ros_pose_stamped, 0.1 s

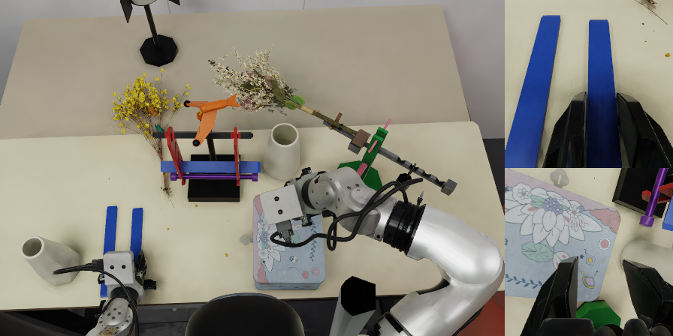R 286 -75 155, 26 34 -91, 91 22 34, 33. L 249 225 10, 87 2 -49, 2 -100 0, 21. Camera -9 -3 864, 46 -2 -89, -5 -100 -1
right_pose: {position: {x: 0.2862, y: -0.0753, z: 0.1546}, orientation: {x: 0.585, y: 0.781, z: 0.216, w: 0.002}}
right_gripper: {position: 0.0330}
left_pose: {position: {x: 0.2492, y: 0.2255, z: 0.0098}, orientation: {x: -0.864, y: -0.008, z: -0.503, w: 0.007}}
left_gripper: {position: 0.0212}

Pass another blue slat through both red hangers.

right_pose: {position: {x: 0.2862, y: -0.0753, z: 0.1545}, orientation: {x: 0.585, y: 0.782, z: 0.215, w: 0.002}}
right_gripper: {position: 0.0332}
left_pose: {position: {x: 0.2489, y: 0.2237, z: 0.0078}, orientation: {x: -0.865, y: -0.010, z: -0.502, w: 0.004}}
left_gripper: {position: 0.0000}
